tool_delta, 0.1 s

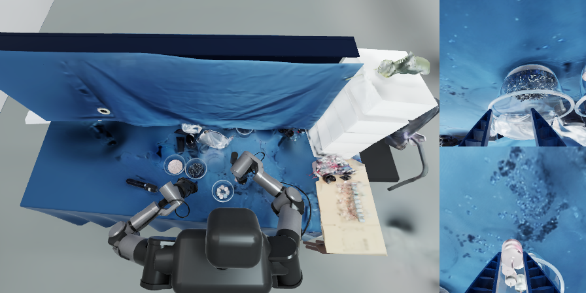R 100 1247 311, -2 100 0, 46 1 -89, 23. L -162 1250 301, 22 87 44, -90 1 44, 40. Camera 1363, 0 92 38, 100 0 0

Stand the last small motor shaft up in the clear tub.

R499499499500500499490 L500500500500500500501
